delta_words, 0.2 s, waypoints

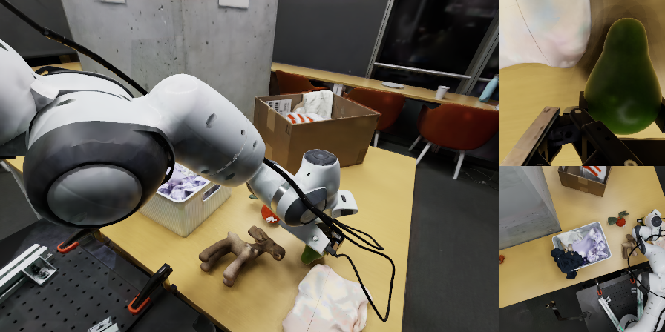R 248 585 494, 23 97 12, -67 7 74, 62. Camera 621, 3 54 84, 100 -6 0

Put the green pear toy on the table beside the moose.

R left 1 near 1 tipaway 0 open 16
